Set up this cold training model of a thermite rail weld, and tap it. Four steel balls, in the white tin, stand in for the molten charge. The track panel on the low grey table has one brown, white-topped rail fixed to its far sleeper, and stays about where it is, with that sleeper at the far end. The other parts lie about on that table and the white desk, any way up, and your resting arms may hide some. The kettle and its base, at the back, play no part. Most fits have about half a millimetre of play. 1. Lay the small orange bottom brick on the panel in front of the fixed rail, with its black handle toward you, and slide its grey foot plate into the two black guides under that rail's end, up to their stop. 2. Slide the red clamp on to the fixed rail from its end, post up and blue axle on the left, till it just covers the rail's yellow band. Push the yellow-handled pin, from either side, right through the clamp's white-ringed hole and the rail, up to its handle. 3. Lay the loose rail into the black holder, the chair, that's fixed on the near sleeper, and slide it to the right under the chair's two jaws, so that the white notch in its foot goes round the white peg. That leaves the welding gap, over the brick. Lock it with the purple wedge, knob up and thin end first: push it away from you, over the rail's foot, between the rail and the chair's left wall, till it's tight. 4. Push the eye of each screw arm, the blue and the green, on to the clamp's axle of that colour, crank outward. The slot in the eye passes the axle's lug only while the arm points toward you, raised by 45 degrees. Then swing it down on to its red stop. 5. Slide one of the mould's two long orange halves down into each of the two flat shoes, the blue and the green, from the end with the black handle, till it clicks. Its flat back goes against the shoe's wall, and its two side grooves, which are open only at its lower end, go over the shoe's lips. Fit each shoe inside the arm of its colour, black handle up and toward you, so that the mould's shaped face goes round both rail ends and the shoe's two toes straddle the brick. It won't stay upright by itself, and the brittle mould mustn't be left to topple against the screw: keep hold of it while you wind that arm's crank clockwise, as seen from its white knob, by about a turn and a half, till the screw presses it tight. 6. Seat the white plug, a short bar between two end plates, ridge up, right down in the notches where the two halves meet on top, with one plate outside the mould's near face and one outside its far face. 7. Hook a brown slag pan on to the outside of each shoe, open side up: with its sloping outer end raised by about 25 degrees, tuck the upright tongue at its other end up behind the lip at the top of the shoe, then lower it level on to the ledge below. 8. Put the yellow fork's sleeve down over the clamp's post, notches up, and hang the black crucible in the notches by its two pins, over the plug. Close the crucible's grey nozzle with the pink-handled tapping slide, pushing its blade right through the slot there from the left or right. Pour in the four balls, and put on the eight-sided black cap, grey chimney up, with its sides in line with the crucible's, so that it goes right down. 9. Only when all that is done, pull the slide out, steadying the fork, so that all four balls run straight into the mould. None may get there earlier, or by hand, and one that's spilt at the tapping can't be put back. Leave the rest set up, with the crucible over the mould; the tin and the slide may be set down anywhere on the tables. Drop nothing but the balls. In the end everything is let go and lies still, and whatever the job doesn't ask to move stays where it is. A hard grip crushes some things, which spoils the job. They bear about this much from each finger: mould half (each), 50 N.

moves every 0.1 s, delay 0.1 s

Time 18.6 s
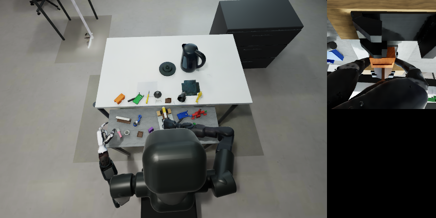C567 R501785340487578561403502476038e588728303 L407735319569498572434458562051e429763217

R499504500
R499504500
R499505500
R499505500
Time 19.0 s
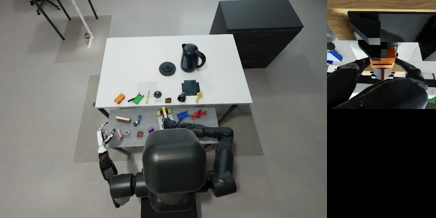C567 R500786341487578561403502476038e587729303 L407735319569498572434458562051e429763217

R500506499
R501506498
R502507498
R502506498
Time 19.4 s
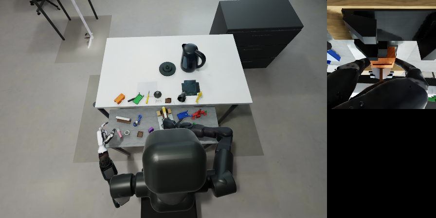C567 R499786341486577562403501477038e587729303 L407735319569498572434458562051e429763217

R502506497
R502506497
R502506497
R502505497
R502505497
R502505497
R502505497
R502505497
R502505497
R502505497
R502505498
R502505498
R502505497
R502501498499504500490
R501498498499508500490
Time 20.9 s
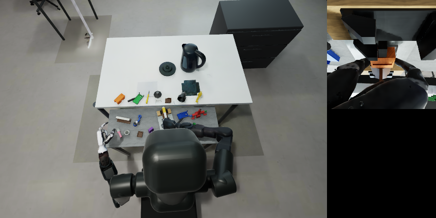C567 R499786342485577562403500477038e587729303 L407735319569498572434458562051e429763217

R501498499499507500490
R501499500498505501490
R500498503499502501490
R501498506
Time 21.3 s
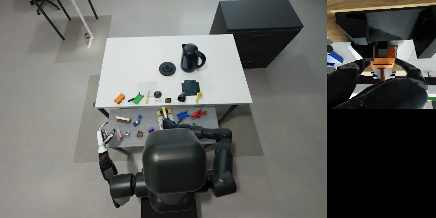C567 R499786341490578562401500484038e586731302 L407735319569498572434458562051e429763217

R500498506
R499498505
R499498504
R499498505500501499490
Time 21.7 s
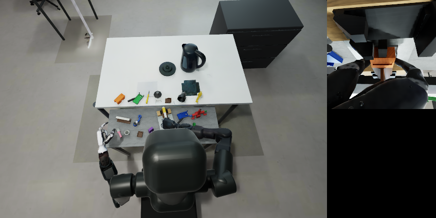C567 R499786342490578562401500484038e586731302 L407735319569498572434458562051e429763217

R497499503500500499490
R496500502500499499490
R499501503500497499490
R502501505500495499490
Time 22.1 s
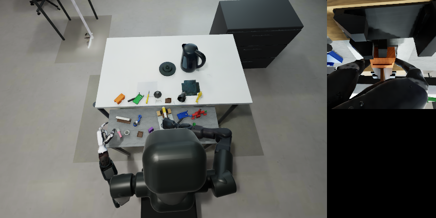C567 R499786342490578562401500484038e586731302 L407735319569498572434458562051e429763217

R504501507500495499490
R505499508501495499490
R505500507
R504500506
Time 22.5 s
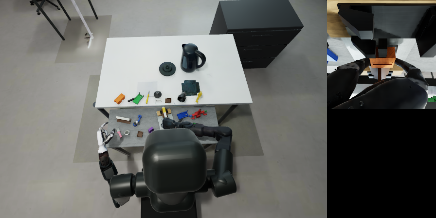C567 R499786342485578560403500475038e586729304 L407735319569498572434458562051e429763217

R504500506
R504500506
R504500506
R504500506
R504500506
R504501506
R504501505
R504501505
R504500506
R504500506
R504500506
R504501503
R504501500
R504500497
R503500497
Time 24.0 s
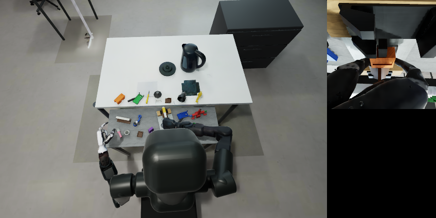C567 R499786342484578561403500475038e586729304 L407735319569498572434458562051e429763217

R503500495
R505500495
R505500496
R504500498
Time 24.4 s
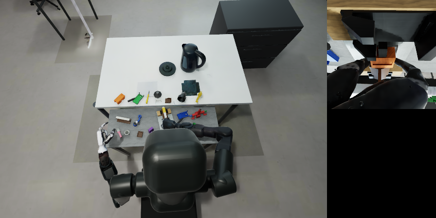C567 R499786341485578561403500476038e587729303 L407735319569498572434458562051e429763217

R503500500
R503500500
R503500500
R503500500
R501498502
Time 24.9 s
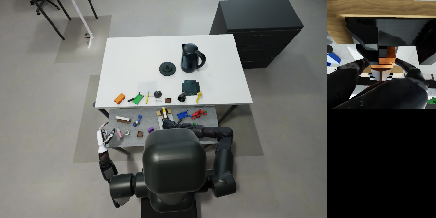C567 R500787340486578561403501476038e587729303 L407735319569498572434458562051e429763217

R499496503
R498496502
R499498501
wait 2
R498499501500504501490
R497498501500507501490
R496498500499507502490
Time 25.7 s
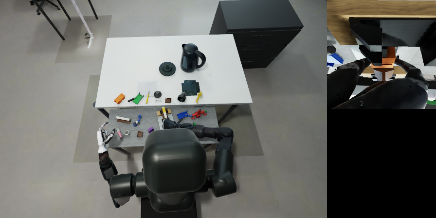C567 R501787341489578561402502479038e588729302 L407735319569498572434458562051e429763217

R496499500499505502490
R496499502
R496499503
R496499503
